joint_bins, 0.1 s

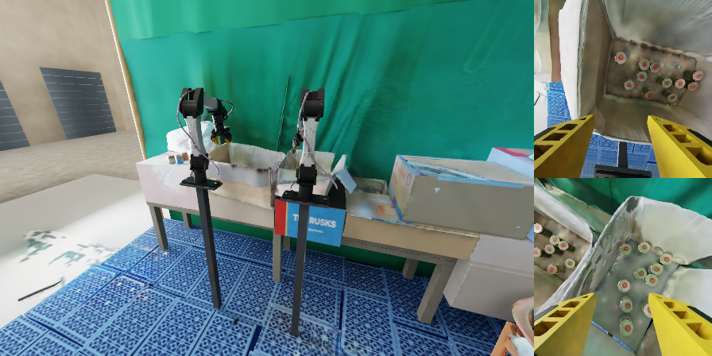R joints 8 94 70 -33 -12 -17, 409 -183 468, 50 28 -82, 48 -88 -1, 64. L joints 7 87 72 -60 0 0, 321 318 479, 27 4 -96, 14 -99 0, 64. Camera -818 -370 767, 88 30 -38, 32 -95 0

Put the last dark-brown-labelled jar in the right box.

done
